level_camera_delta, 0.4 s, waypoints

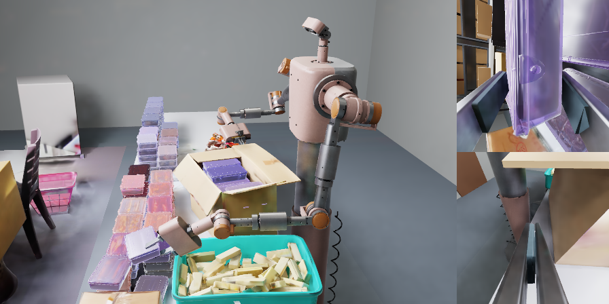R 82 770 2160, 39 47 -79, -90 1 -44, 0. L -266 880 1394, -85 52 10, 53 82 19, 48. Camera 1029, 0 34 94, 100 0 0

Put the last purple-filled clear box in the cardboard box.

R500500500500500500500 L494459500500501500472
